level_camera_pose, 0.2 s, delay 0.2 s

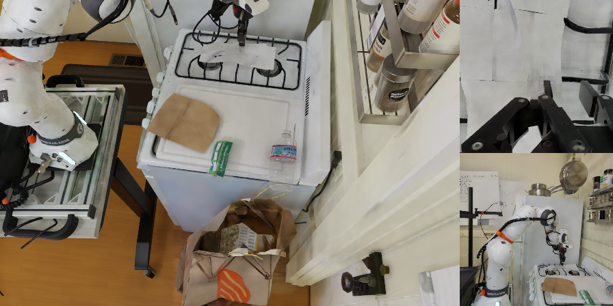R 47 856 914, 0 100 0, 16 0 99, 34. Camera 909, 0 89 46, 100 0 0
R512714478500600500516500599034

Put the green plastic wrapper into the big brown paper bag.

R512700478500600500515500599034
